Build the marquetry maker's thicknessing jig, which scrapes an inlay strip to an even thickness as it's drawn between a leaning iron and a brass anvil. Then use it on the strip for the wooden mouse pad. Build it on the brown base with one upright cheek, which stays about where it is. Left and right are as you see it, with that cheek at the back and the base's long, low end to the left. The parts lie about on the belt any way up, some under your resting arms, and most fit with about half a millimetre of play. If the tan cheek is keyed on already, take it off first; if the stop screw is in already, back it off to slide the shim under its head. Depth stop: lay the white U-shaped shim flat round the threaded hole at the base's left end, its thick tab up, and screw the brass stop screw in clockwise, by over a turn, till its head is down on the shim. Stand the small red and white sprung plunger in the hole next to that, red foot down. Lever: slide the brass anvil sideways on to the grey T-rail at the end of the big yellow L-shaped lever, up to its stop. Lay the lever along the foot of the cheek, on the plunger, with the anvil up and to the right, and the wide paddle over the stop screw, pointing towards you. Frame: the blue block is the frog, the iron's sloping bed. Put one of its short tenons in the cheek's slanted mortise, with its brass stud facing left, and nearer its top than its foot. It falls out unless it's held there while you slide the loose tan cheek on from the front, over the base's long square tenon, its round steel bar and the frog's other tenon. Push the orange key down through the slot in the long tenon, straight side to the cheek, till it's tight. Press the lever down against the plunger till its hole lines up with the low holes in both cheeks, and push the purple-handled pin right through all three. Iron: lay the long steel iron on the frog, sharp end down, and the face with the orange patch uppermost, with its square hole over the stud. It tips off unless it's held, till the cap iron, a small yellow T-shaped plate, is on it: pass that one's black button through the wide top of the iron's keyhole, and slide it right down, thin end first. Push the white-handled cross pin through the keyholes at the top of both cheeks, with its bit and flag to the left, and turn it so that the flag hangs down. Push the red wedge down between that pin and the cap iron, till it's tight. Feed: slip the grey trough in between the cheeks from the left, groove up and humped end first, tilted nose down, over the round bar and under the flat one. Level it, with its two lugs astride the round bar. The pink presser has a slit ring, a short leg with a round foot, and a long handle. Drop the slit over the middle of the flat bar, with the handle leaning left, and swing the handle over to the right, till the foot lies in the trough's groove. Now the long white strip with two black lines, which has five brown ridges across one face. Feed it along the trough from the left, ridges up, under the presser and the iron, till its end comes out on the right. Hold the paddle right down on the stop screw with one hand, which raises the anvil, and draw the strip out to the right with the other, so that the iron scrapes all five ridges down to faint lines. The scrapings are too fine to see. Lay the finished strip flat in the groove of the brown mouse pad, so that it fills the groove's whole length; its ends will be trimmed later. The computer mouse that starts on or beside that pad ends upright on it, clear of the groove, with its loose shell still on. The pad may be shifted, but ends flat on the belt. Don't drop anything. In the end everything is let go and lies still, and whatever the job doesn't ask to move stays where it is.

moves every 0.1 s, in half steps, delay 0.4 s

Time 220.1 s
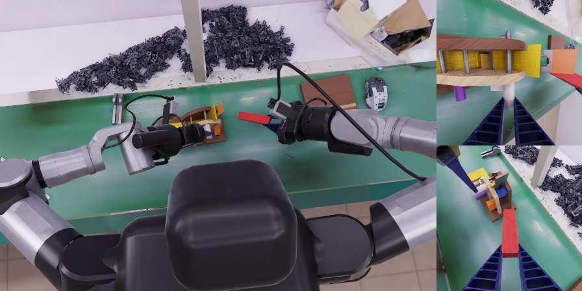C578 R536747318435572526537500593024e613645270 L495760312561572532573433513016e395685265

L500500500503500482490e496492500
L500500498503500482490e503478518
L500500498503498482490
L500500498503500482490
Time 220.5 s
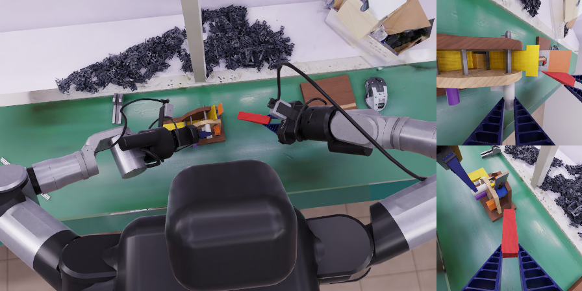C578 R536747318435572526537500593024e613645270 L495759312571562534562423512016e393685262

L500502498501502482490e521478536
L500502500503502482490
L500502500503500482490
L500500498501500482490
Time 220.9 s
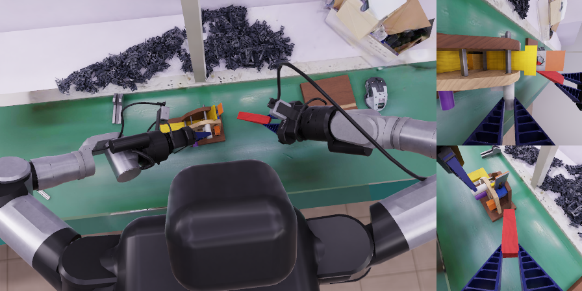C578 R536747318435572526537500593024e613645270 L495759312578551536551414510016e394681266

L500500498503500482490
L500500500503500482490e503538482
L500500500501500480490e504542478
L500500502503498480490
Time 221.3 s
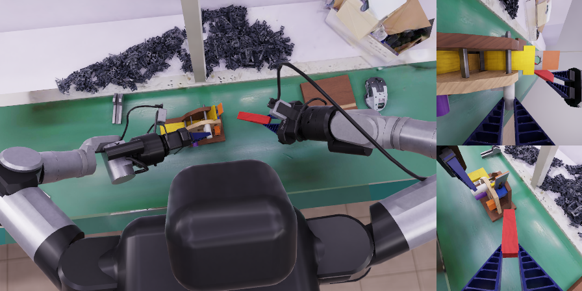C578 R536747318435572526537500593024e613645270 L495759312585539536539408508015e397681270

L500502500503498480490
L500500500501500480490
L500500500501500482490
L500502500503500482490e518542479
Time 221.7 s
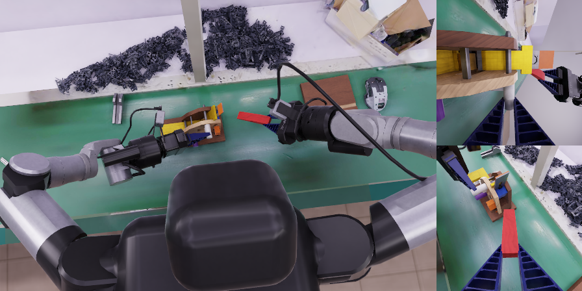C578 R536747318435572526537500593024e613645270 L495759312589526537526404506015e399687268

L500502500503500480490e520546477
L500500500501498484490
L500500500501498490490
L500500500500500494490
